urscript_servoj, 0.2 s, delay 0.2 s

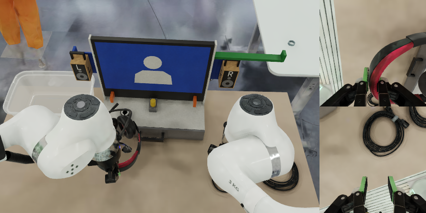R joints 11 -24 10 -140 5 116 45, 384 -247 171, 0 0 -100, -42 -91 0, 39. L joints -56 -17 14 -130 3 118 -138, 361 86 199, 3 -7 -100, 99 11 2, 12. Camera 24 -54 1009, 58 2 -82, 3 -100 0
servoj([0.1957, -0.4102, 0.1753, -2.4426, 0.0936, 2.0216, 0.7787]) # right
rq_move(135) # right
servoj([-0.9786, -0.3042, 0.2403, -2.2682, 0.0570, 2.0515, -2.4143]) # left
rq_move(218) # left

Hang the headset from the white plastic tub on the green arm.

servoj([0.1963, -0.4130, 0.1753, -2.4441, 0.0978, 2.0184, 0.7735]) # right
rq_move(136) # right
servoj([-1.0144, -0.2919, 0.2158, -2.3784, 0.0678, 2.1994, -2.3582]) # left
rq_move(255) # left
